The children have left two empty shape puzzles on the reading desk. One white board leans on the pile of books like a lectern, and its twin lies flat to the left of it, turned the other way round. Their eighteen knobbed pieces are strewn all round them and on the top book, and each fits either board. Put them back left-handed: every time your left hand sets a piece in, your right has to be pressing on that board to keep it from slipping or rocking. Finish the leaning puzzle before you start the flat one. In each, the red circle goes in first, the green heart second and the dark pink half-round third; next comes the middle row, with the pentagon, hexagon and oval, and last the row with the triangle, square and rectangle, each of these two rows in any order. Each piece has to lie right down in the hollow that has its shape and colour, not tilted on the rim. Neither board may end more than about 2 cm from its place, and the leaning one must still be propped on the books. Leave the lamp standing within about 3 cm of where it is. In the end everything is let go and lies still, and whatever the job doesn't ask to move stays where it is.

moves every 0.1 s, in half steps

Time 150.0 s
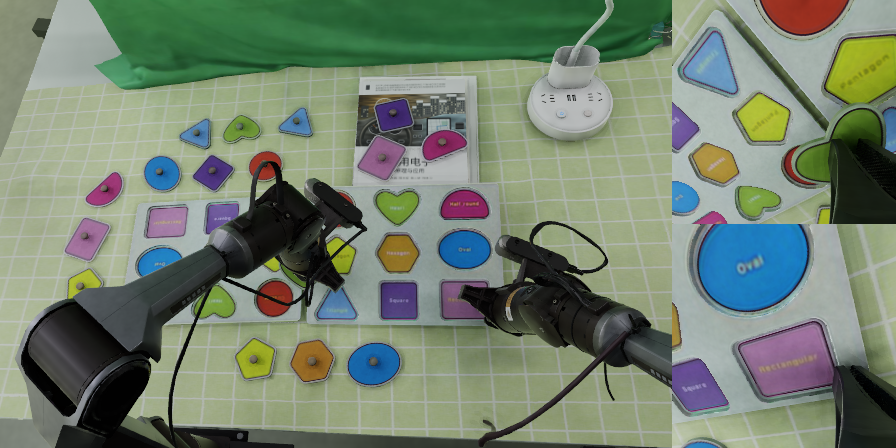C565 R531706305485596525591523465005 L464694323491599512572515432012

R507516493 L630478596522522500500
R505516493 L630478596524520499500
R507516493 L631482594525516493500
R507516493 L631484592526512489500
R507516493 L598494570522508487500
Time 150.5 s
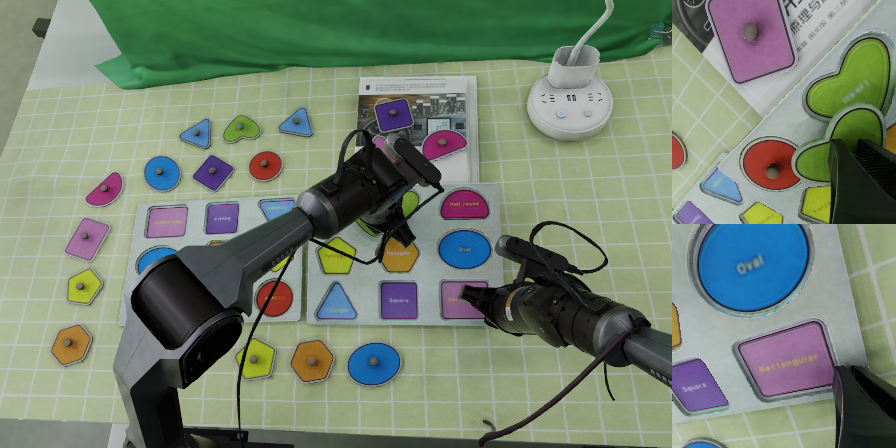C565 R531706305485596525591523465005 L491694342497596527564523426012

R507516493 L567502548514504491500
R507516493 L536498527509502494500
R507516493 L520490516507502496500
R507516493 L512482510507502496500
R507516493 L510482508505502497500
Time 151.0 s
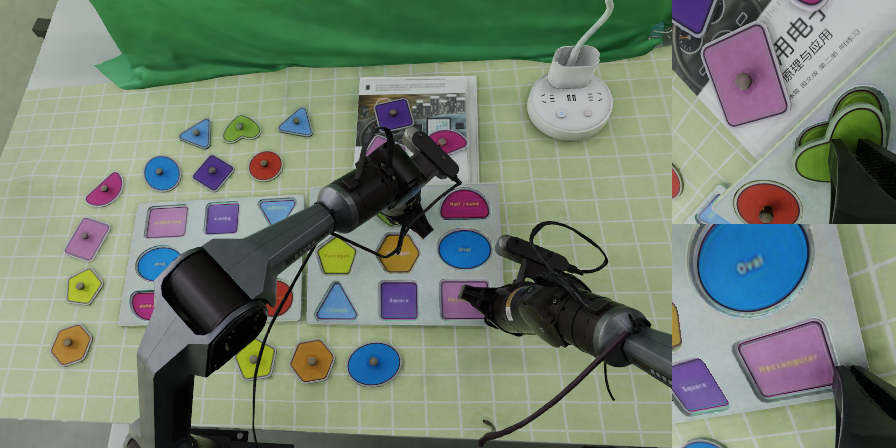C565 R531706305485596525591523465005 L496696346499595530563524426012

R507516493 L509482506505500497500
R507516493 L509482506505500497500
R507516493 L507484505
R507516493 L505488503
R507516493 L503490504
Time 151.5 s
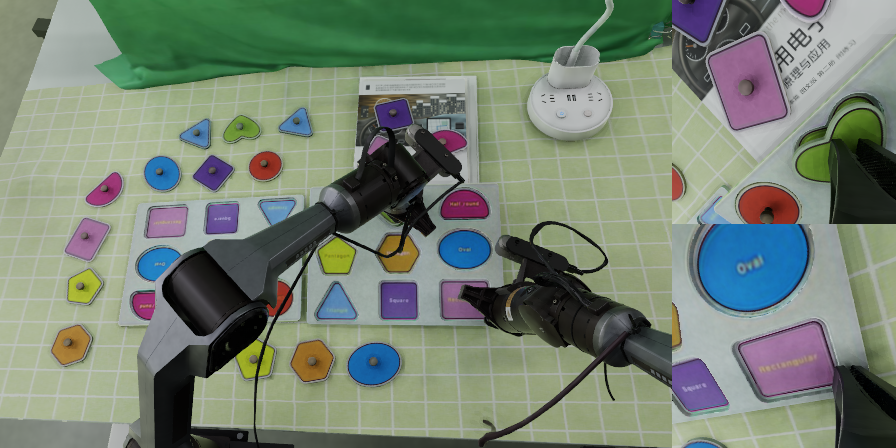C565 R531706305485596525591523465005 L497695347500595531563524427012

R507516493 L500492502
R507516493 L500494502
R507516493 L500496500
R507516493
R507516493
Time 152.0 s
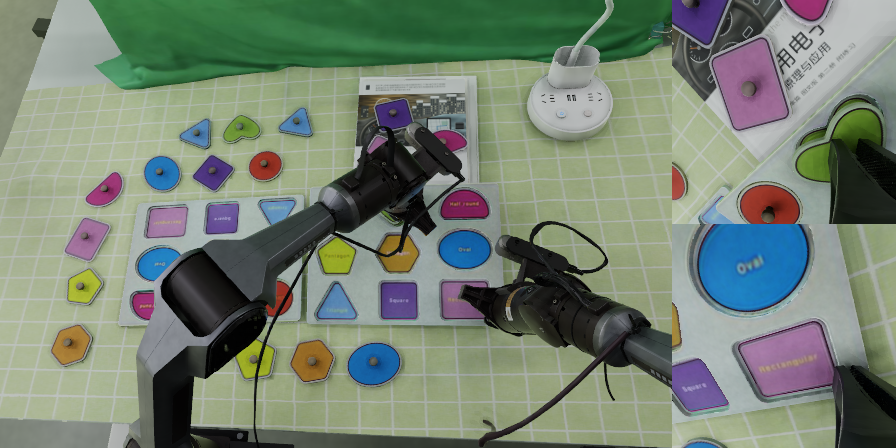C565 R531706305485596525591523465005 L497694347500595532564524427012

R507516493
R507516493
R507516493
R507516493 L503504504
R507516493 L506508509500502500500
R507516493 L506514511
R507516493 L504524509
R507516493 L499526506
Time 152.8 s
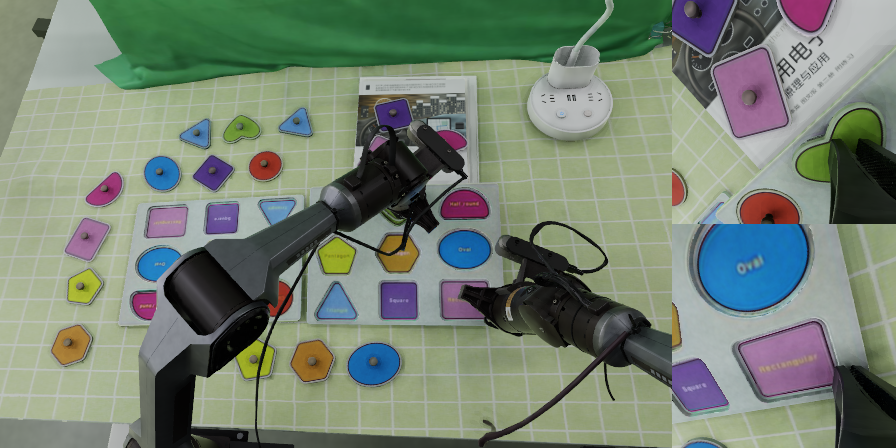C565 R531706305485596525591523465005 L498694348502594533564524427012

R507516493 L497522505
R507516493 L495516503
R507516493 L492514502
R507516493 L492514502
R507516493 L494514499
R507516493 L493514497
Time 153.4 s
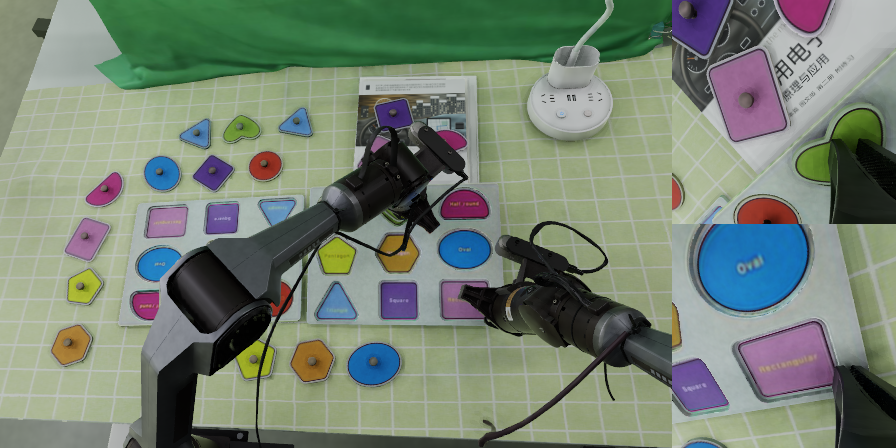C565 R531706305485596525591523465005 L499695348502594533564524427012

R507516493 L494512493
R507516493 L496510489
R507516493 L497508486
R507516493 L497506484
R507516493 L497506486
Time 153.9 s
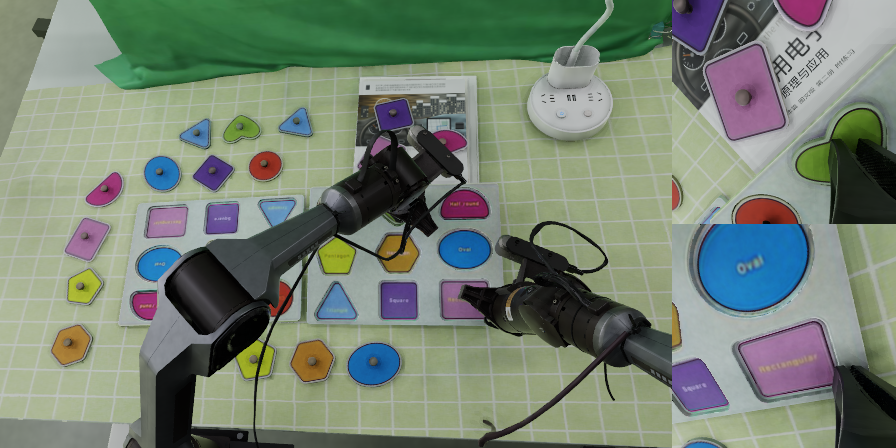C565 R531706305485596525591523465005 L498696348502594533563525427012

R507516493 L497506486
R507516493 L500506488
R507516493 L500506488
R507516493 L500506488
R507516493 L498506488
R507516493 L498506488
R507516493 L498504492
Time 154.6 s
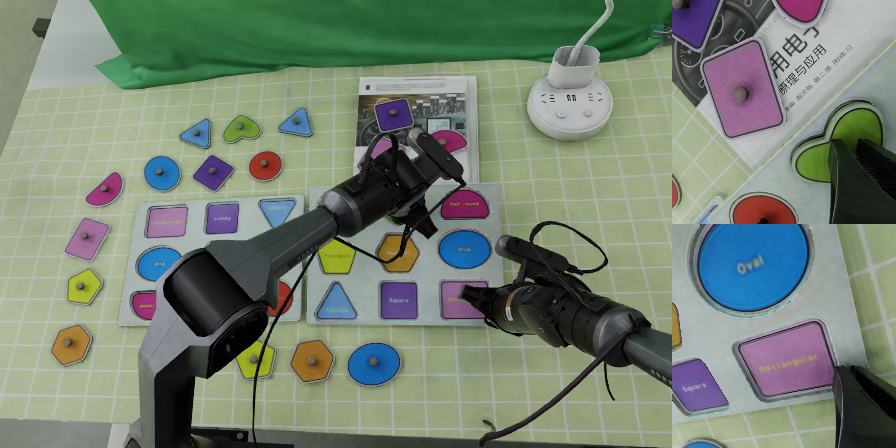C565 R531706305485596525591523465005 L498696347502594533563525427012

R507516493 L499504494
R507516493 L499504494
R507516493 L499504494
R507516493 L501502494
R507516493 L499502496
R507516493
R507516493
R507516493 L502502498498500500520
R507516493 L502502498498500500520
R507516493 L502500500500500500513
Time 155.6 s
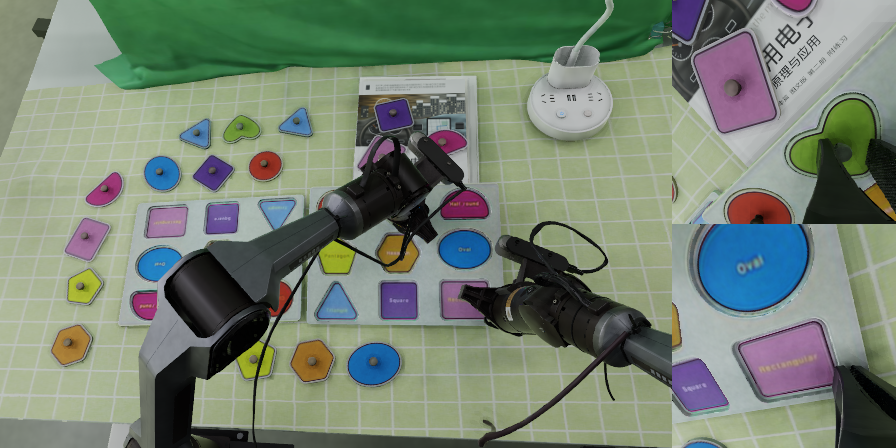C565 R531706305485596525591523465005 L498697345500595532563525426030

R507516493 L502496508
R507516493 L502496508
R507516493 L502496508
R507516493 L500496508
R507516493 L501484506
R507516493 L500472502
R507516493 L520454500497506486500
R507516493 L540436498493512475500
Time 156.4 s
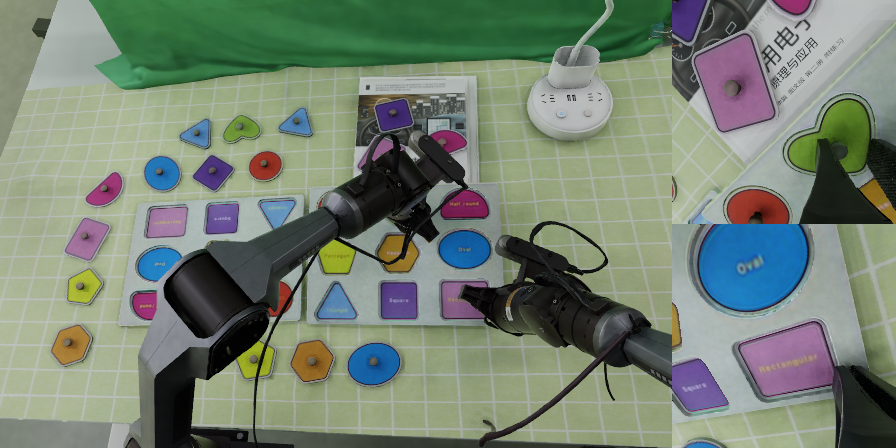C565 R531706305485596525591523465005 L499695345503595530563522425031

R507516493 L562428536498516458500
R507516493 L571430577503514446500
R507516493 L570448614511510445500
R507516493 L569468631514506446500
R507516493 L556494627518504458500
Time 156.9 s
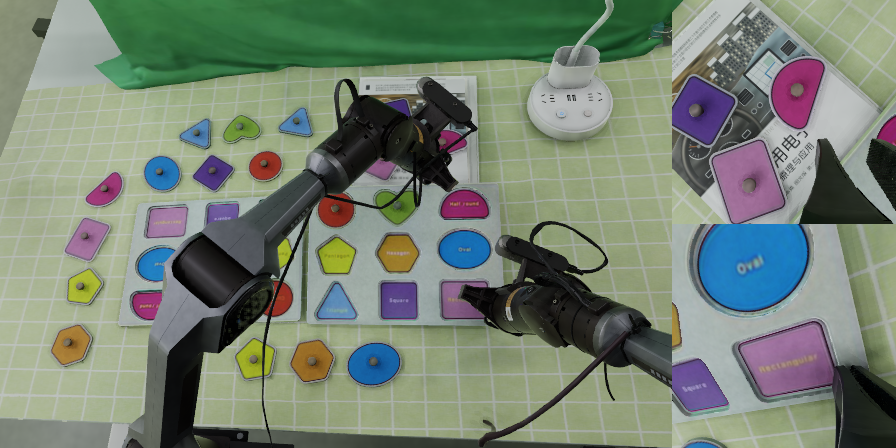C565 R531706305485596525591523465005 L513687362536588531562503422031

R507516493 L547508619520500465500
R507516493 L529522582516500478500
R507516493 L516530550508500490500
R507516493 L507516523505500495500
R507516493 L505500513
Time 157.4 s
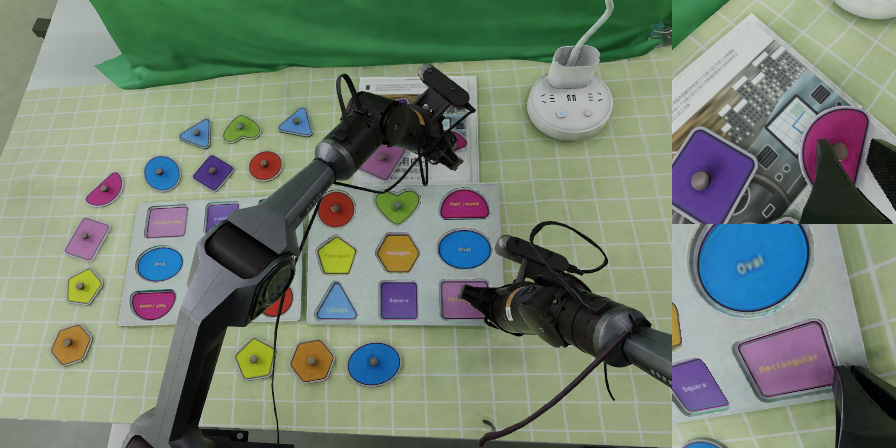C565 R531706305485596525591523465005 L517694374544582535562500422031

R507516493 L502486512505500497500
R507516493 L502486510505500497500
R507516493 L500486510
R507516493 L500486510
R507516493 L500488508
R507516493 L499488506
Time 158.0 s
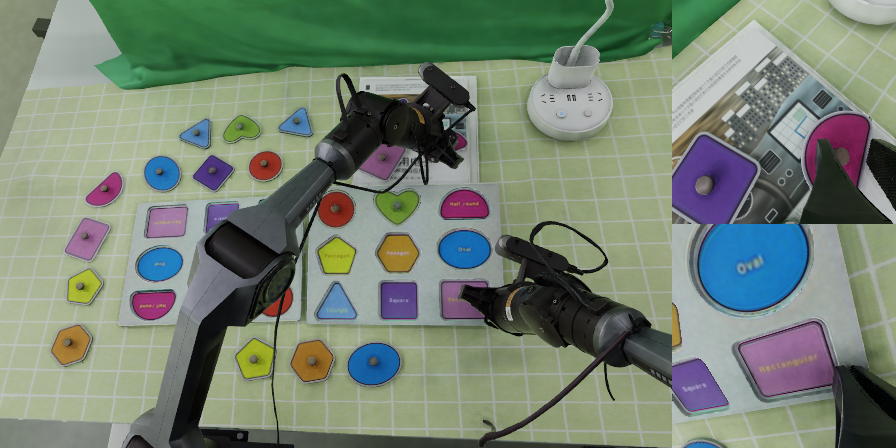C565 R531706305485596525591523465005 L518694375545582536562501422031

R507516493 L499490504
R507516493 L500492502
R507516493 L500492502
R507516493 L500494502
R507516493 L500494500
R507516493
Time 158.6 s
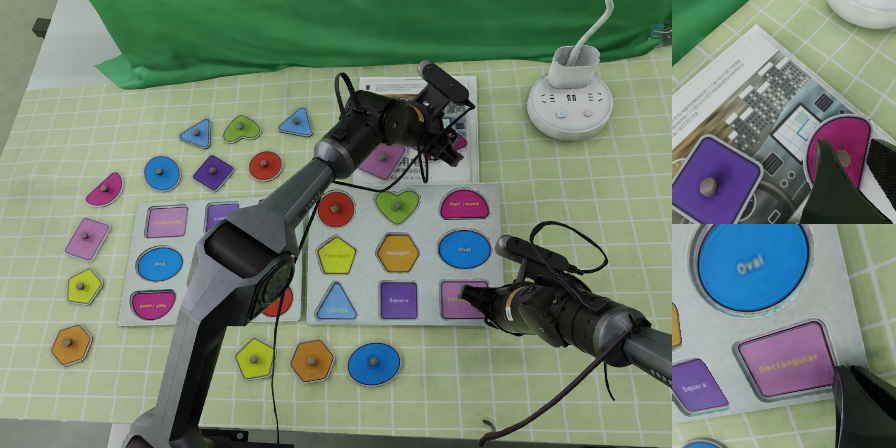C565 R531706305485596525591523465005 L518693375546581537562501422031

R507516493
R507516493
R507516493
R507516493
R507516493
R507516493
R507516493
R507516493
R507516493
R507516493
R507516493
R507516493
R507516493 L497512496500500500495
R507516493 L494522493500500500495
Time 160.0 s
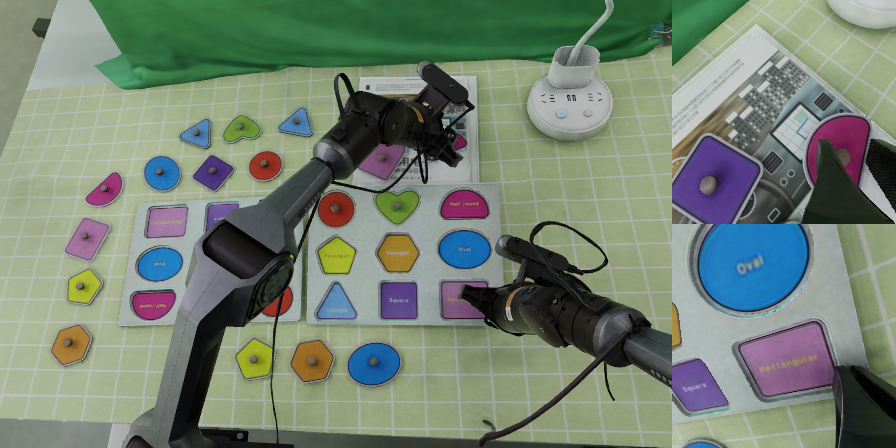C565 R531706305485596525591523465005 L517694375546581537562501422029

R507516493 L495526495500500500493
R507516493 L498522498500500500493
R507516493 L500512502500500500493
R507516493 L500504502500500500493
R507516493 L500504500500500500493
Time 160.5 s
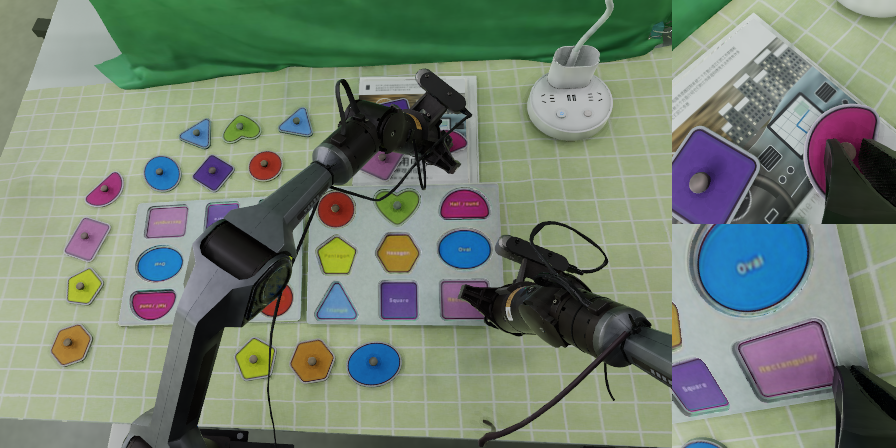C565 R531706305485596525591523465005 L517696374546581537562501422017

R507516493 L500504500500500500493
R507516493 L500504500500500500494
R507516493 L500504500500500500495
R507516493 L500504500500500500495
R507516493 L500504500500500500495
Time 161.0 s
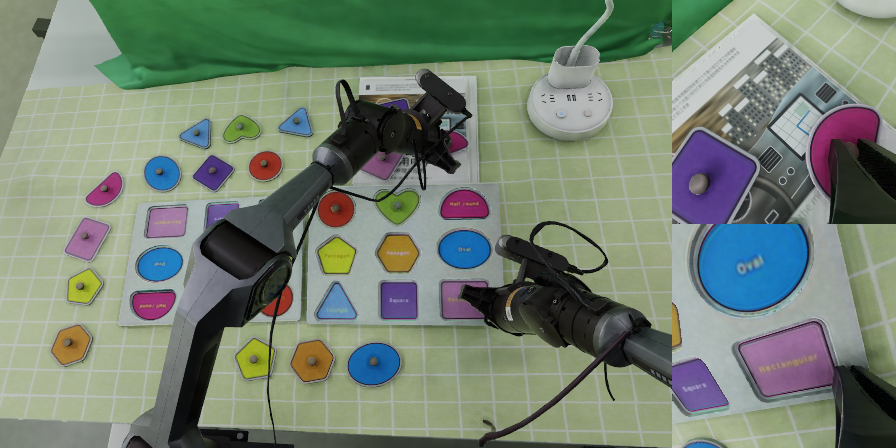C565 R531706305485596525591523465005 L517696374546581537562501422012

R507516493 L500494502500500500506
R507516493 L503486504
R507516493 L501466504
R507516493 L500448502
R507516493 L511442485504514499500
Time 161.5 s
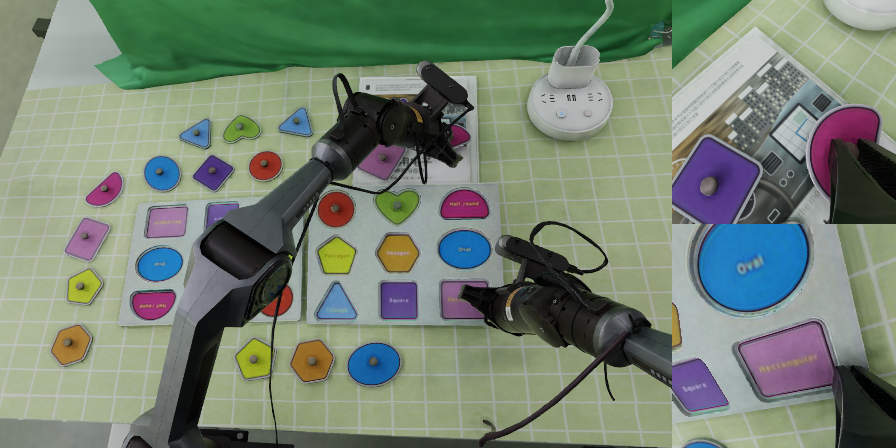C565 R531706305485596525591523465005 L518693375547580537562501421012

R507516493 L520436469512526498500
R507516493 L530452427516540499500
R507516493 L538474388516550501500
R507516493 L542504363513548502500
R507516493 L538522357509546502500
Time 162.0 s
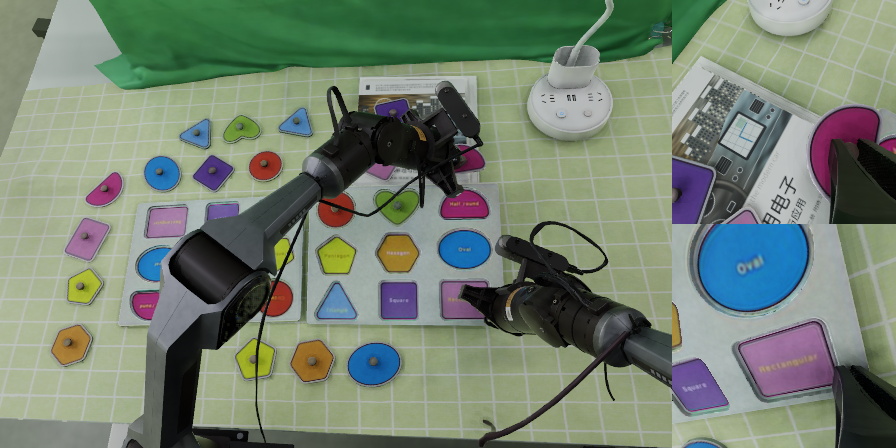C565 R531706305485596525591523465005 L522687357555578529538507408012

R507516493 L524536387503532504500
R507516493 L514542420497520505500
R507516493 L508526458498508502500
R507516493 L506510480
R507516493 L509496492
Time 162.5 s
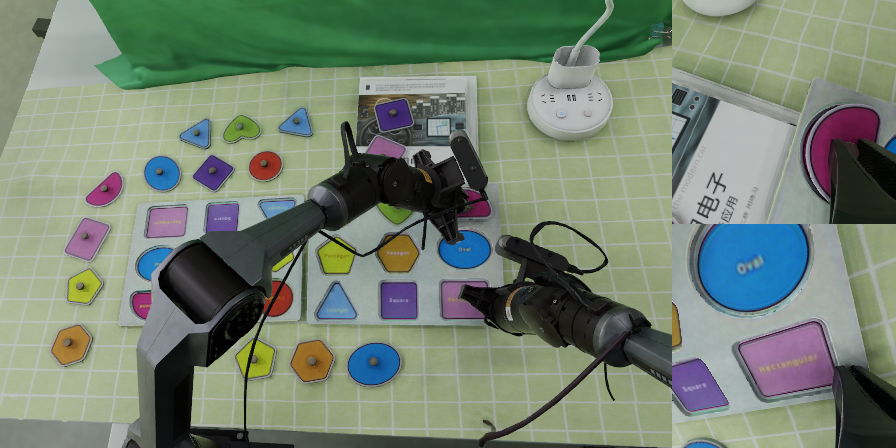C565 R531706305485596525591523465005 L523694345556580522528507404012

R507516493 L509490494
R507516493 L509490492
R507516493 L509492492
R507516493 L507494494
R507516493 L504498497
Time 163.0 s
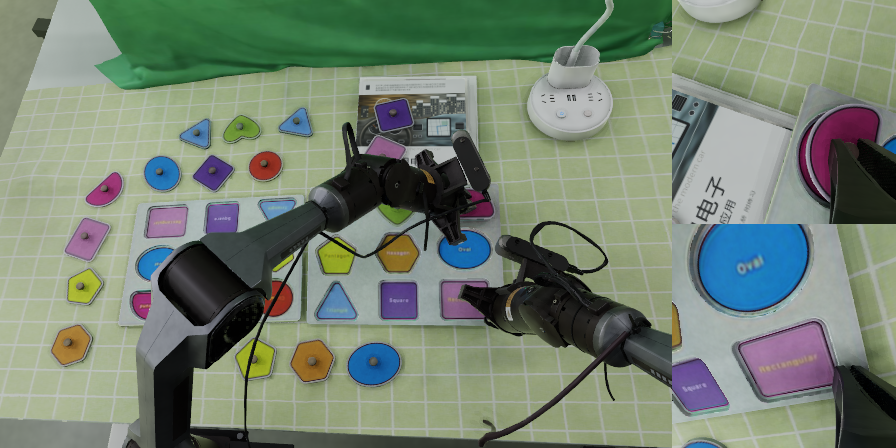C565 R531706305485596525591523465005 L524693344557579522527508404012

R507516493
R507516493
R507516493
R507516493 L496504499
R507516493 L489510496
R507516493 L489516498
R507516493 L493520504
R507516493 L495518507
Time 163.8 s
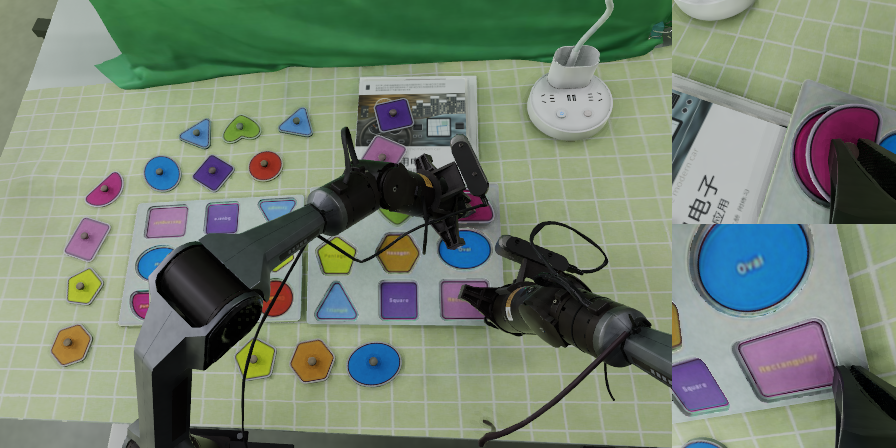C565 R531706305485596525591523465005 L524694343557579522526508404012

R507516493 L493514507
R507516493 L493516506
R507516493 L491516506
R507516493 L491516506
R507516493 L493514507
R507516493 L494514509
R507516493 L495510513
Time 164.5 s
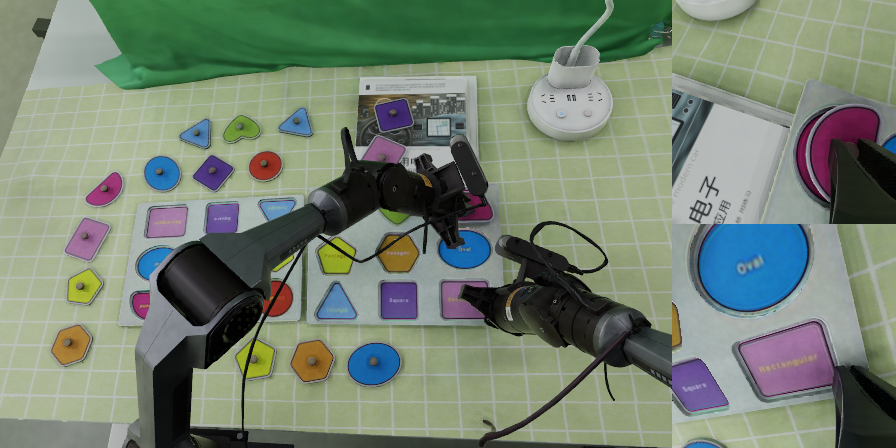C565 R531706305485596525591523465005 L524695344557579522527508404012

R507516493 L495506517
R507516493 L496504519
R507516493 L495504517
R507516493 L496506511
R507516493 L495506505
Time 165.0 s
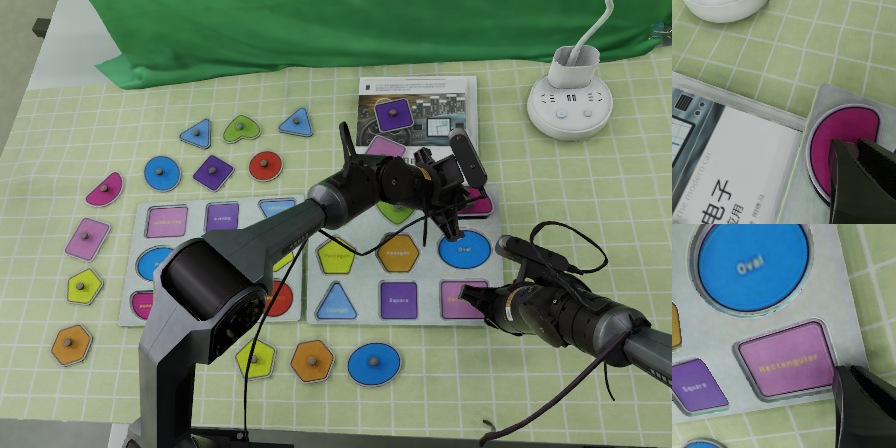C565 R531706305485596525591523465005 L524694346558578523528508404012

R507516493 L495508503
R507516493 L495508503
R507516493 L496506503
R507516493 L496506501
R507516493 L496506501
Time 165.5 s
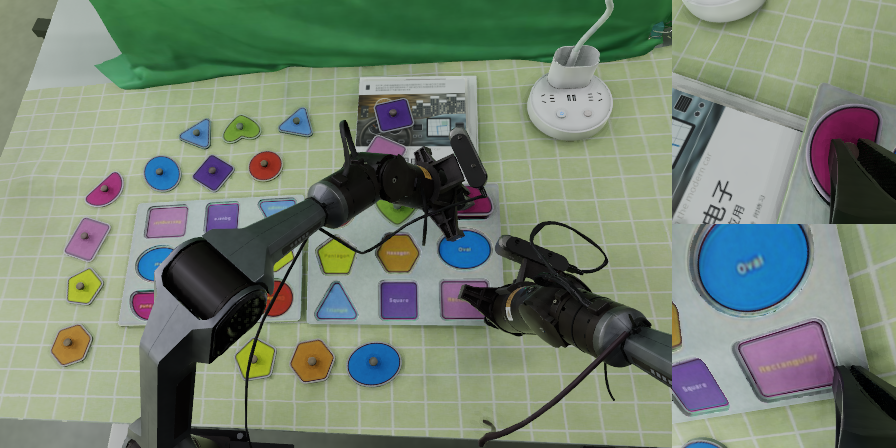C565 R531706305485596525591523465005 L524695346557579522527508404012

R507516493 L498506500
R507516493 L498506500
R507516493 L498506500
R507516493 L500504498
R507516493 L498504500
R507516493 L498504500
R507516493 L500504500
R507516493 L500504500
R507516493
R507516493
R507516493
R507516493
R507516493
R507516493
R507516493 L500494498
R507516493 L499486496
R507516493 L499476486
R507516493 L497464474
R507516493 L497466474
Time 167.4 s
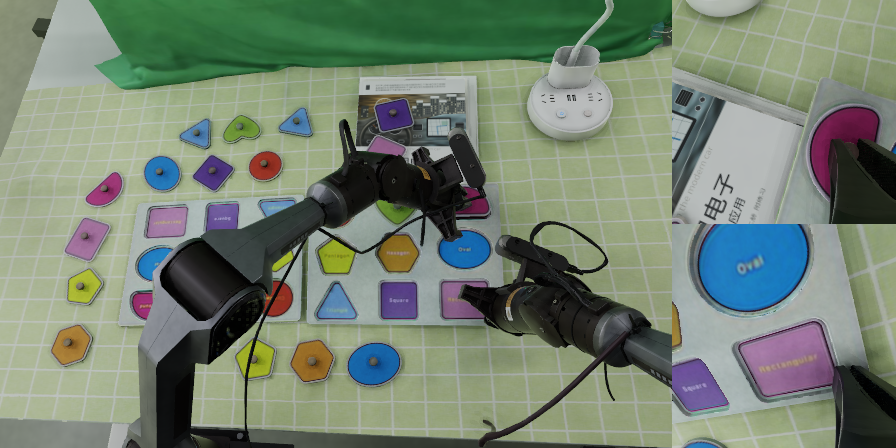C565 R531706305485596525591523465005 L522695346556580522527508404012

R507516493 L501470475
R507516493 L509480482
R507516493 L510488490503502493500
R507516493 L511482494505502493500
R507516493 L511478496505500493500
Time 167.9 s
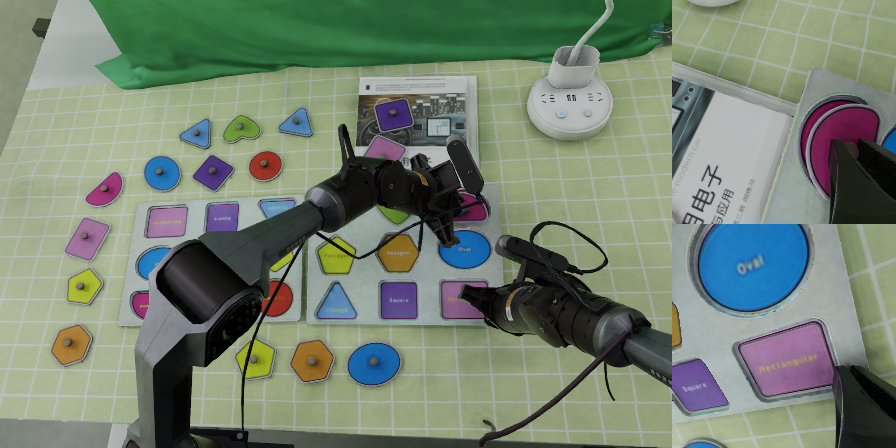C565 R531706305485596525591523465005 L522696344555581521527507404012

R507516493 L509478496503500495500
R507516493 L509478496503500495500
R507516493 L509478496503500495500
R507516493 L509478496503500495500
R507516493 L509478496503500495500
R507516493 L509480496
R507516493 L506482499
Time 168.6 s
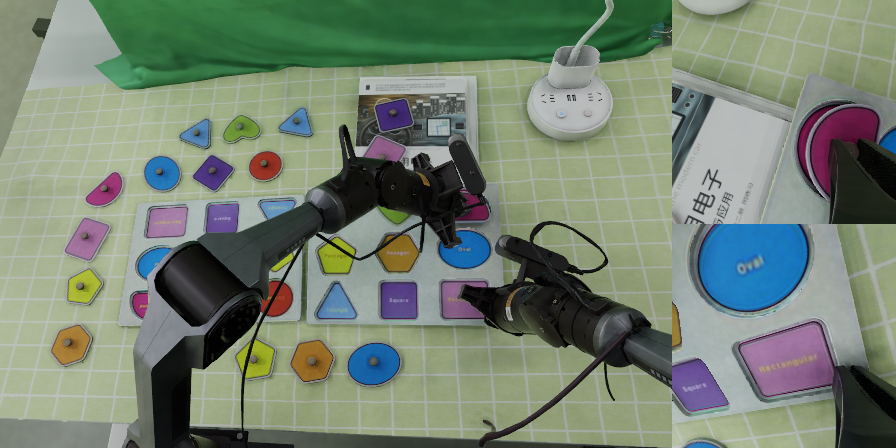C565 R531706305485596525591523465005 L522694343556580522526508404012

R507516493 L504490499
R507516493 L502496500
R507516493
R507516493
R507516493
R507516493 L500510502
R507516493 L501518504
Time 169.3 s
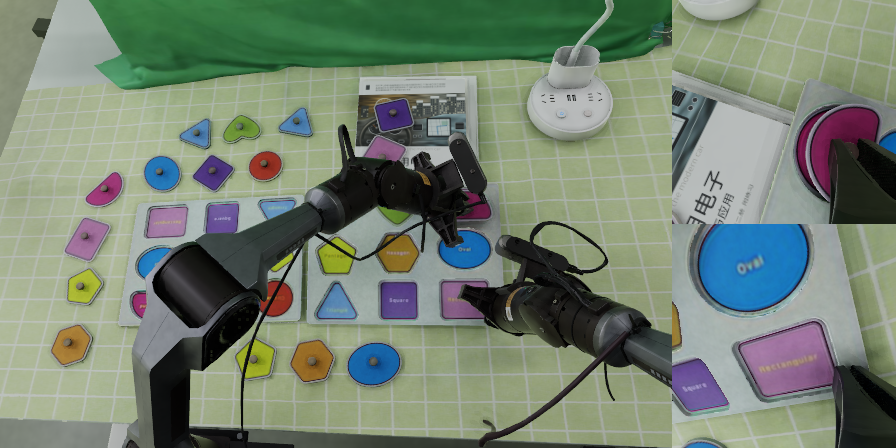C565 R531706305485596525591523465005 L523693343557579522527507404012

R507516493 L501522504500498500500
R507516493 L499524504
R507516493 L498524502
R507516493 L498520500
R507516493 L498516500
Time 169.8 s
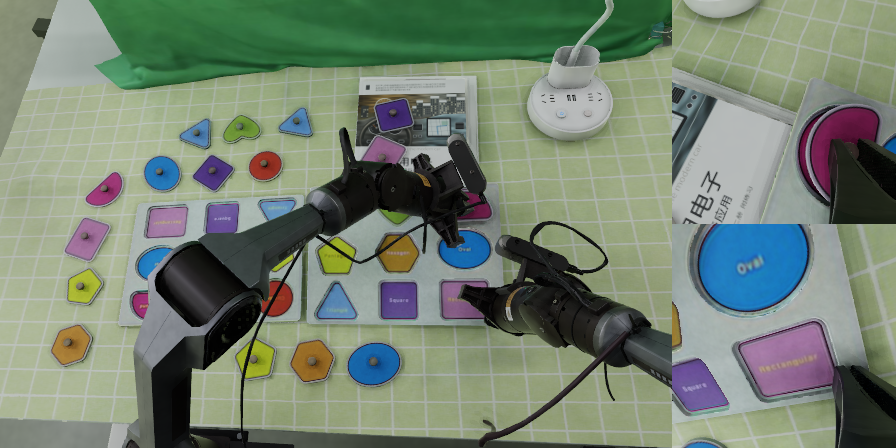C565 R531706305485596525591523465005 L523695344557578523529507405012

R507516493 L498512500
R507516493 L498512502
R507516493 L499510506
R507516493 L500506510
R507516493 L499502516
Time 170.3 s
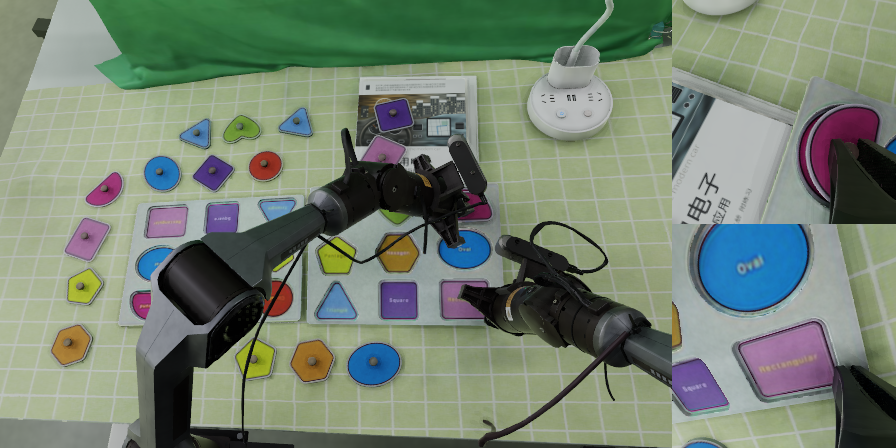C565 R531706305485596525591523465005 L524695344557579523529507405012

R507516493 L497500517
R507516493 L495504517
R507516493 L493506514
R507516493 L494506509
R507516493 L494506509
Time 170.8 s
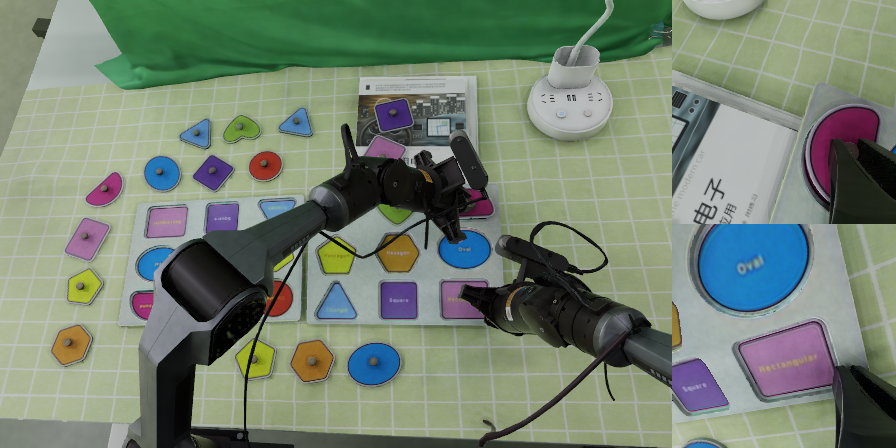C565 R531706305485596525591523465005 L524695345558578523529506404012

R507516493 L492506510
R507516493 L492506510
R507516493 L494506509
R507516493 L495506507
R507516493 L495506507
R507516493 L495506507
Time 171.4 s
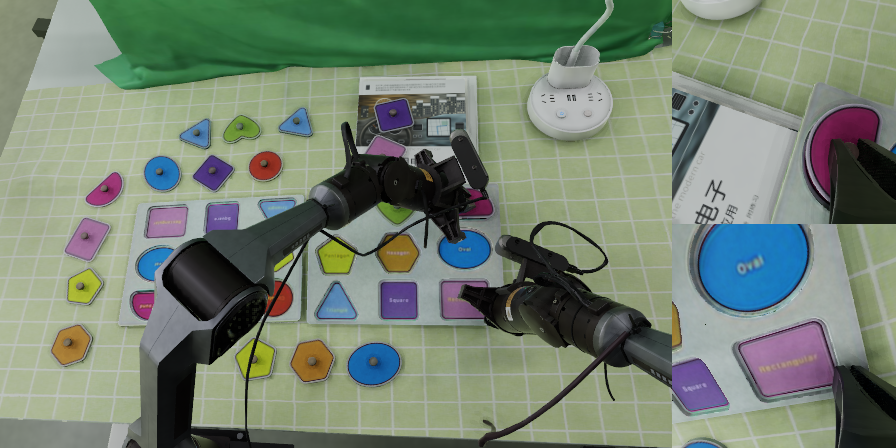C565 R531706305485596525591523465005 L524695345557579522527507404012

R507516493 L497504505
R507516493 L497504505
R507516493 L497504505
R507516493 L497504505
R507516493 L497504505
R507516493 L497504505
R507516493 L497504505
R507516493 L497504505
R507516493 L496496503
R507516493 L498488500
R507516493 L496476491
R507516493 L496464478
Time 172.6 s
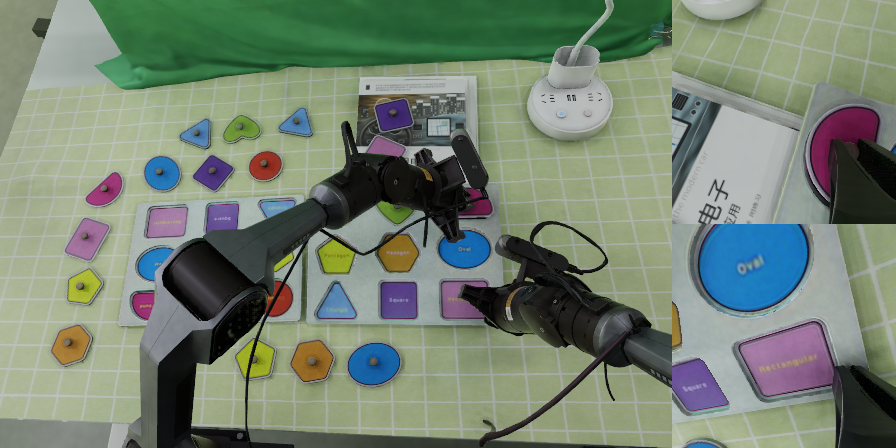C565 R531706305485596525591523465005 L523695346556579522527508404012

R507516493 L497468476
R507516493 L501472473
R507516493 L507484476
R507516493 L511496482
R506516491 L512492481499504496500
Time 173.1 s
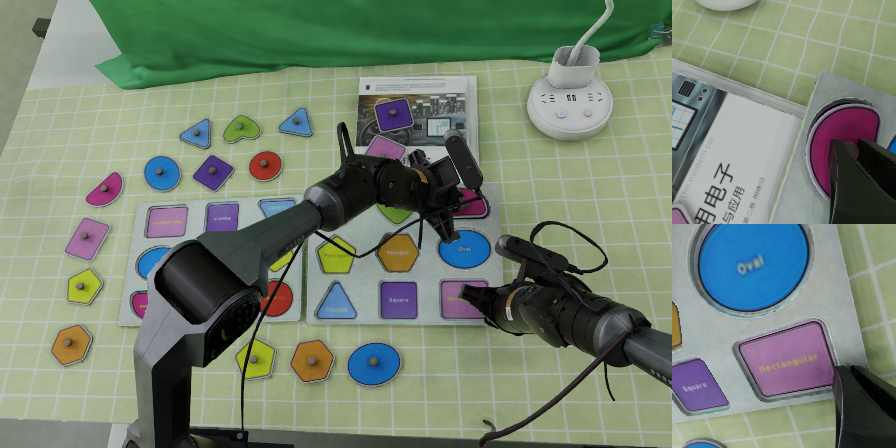C565 R531706305485596525591523465005 L521695346555580524529508405012

R507516493 L512490481499504494500
R507516493 L512488479497504496500
R507516493 L511488482
R507516493 L511486482
R507516493 L511488482
R507516493 L511488482
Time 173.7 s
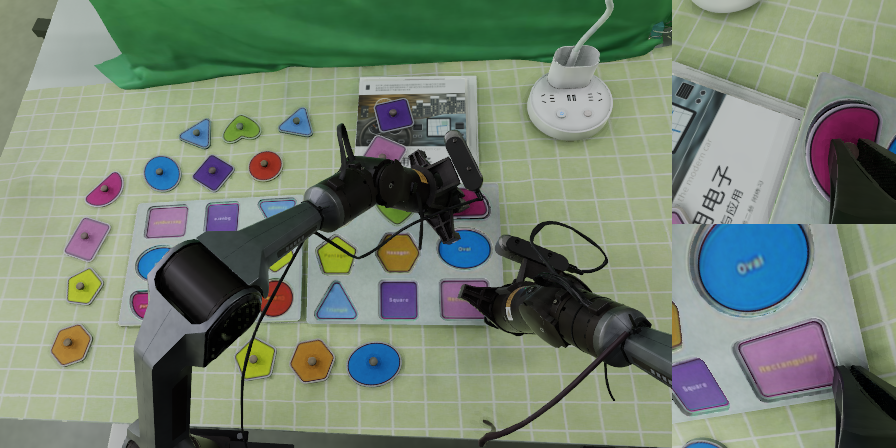C565 R531706305485596525591523465005 L522695345556579524529508405012

R507516493 L509488484
R507516493 L507490486
R507516493 L502492491
R506516491 L501496496
R506516491
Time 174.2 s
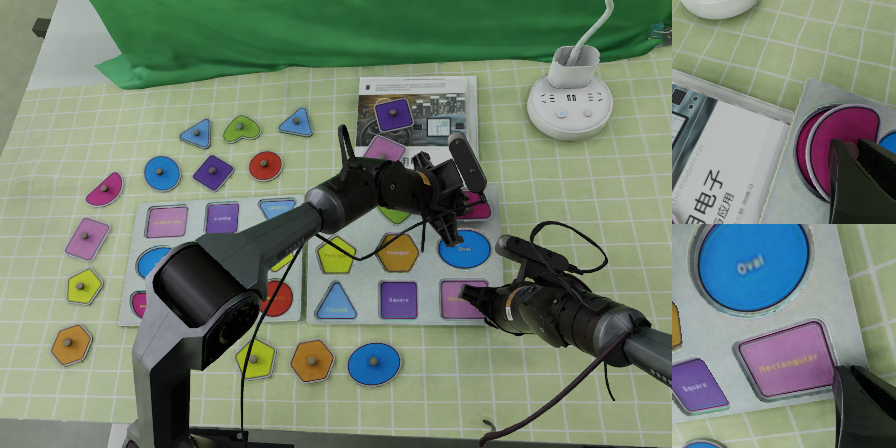C565 R531706305485596525591523465005 L523693343557579522528507404012

R507516493
R507516493
R507516493 L498510502
R507516493 L499518504
R506516491 L499522506
R506516491 L500522508
R507516493 L498520511
R507516493 L498516511
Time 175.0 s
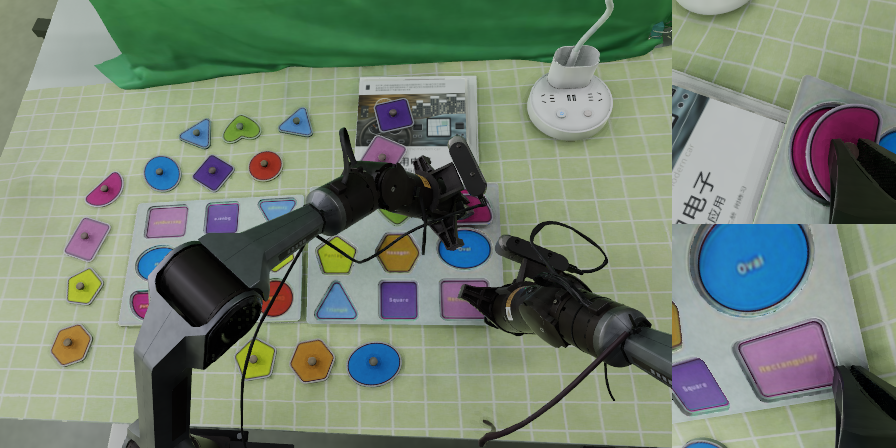C565 R531706305485596525591523465005 L523695343557579521527506404012

R507516493 L496512511
R507516493 L496510511
R507516493 L497508513
R507516493 L497506517
R506516491 L498504519
R506516491 L499500523
R507516493 L499498525
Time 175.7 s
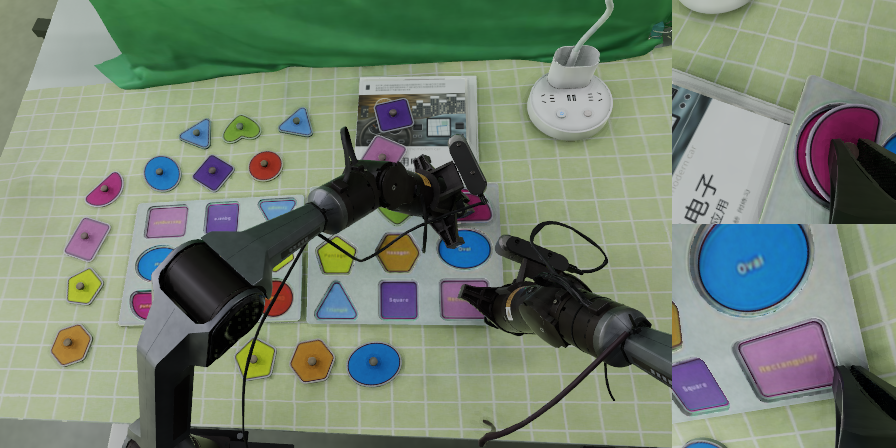C565 R531706305485596525591523465005 L524696344557579522528506404012

R507516493 L497500523
R506516491 L495502517
R507516493 L494504511
R507516493 L496504511
R506516491 L496504511
